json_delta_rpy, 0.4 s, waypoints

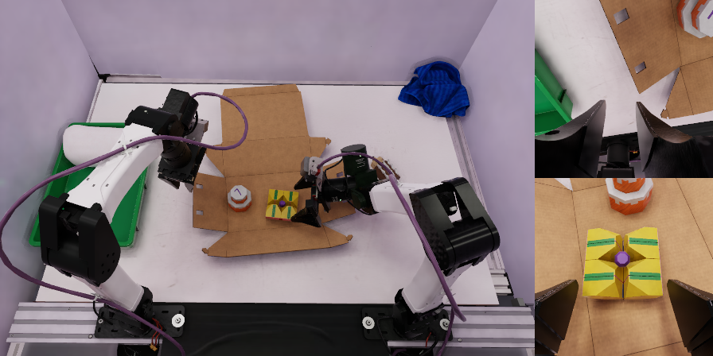R 290 -58 56, 9 92 -37, 99 -11 -3, 92. L 288 213 147, 24 -6 -97, -27 -96 0, 31. Camera -178 9 943, 52 1 -85, 1 -100 0

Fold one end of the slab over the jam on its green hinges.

{"right": {"position": {"x": -0.7, "y": -0.3, "z": -17.5}, "rotation": {"roll": 0.3, "pitch": -0.9, "yaw": -0.1}, "grip": 1.00}, "left": {"grip": 0.35}}
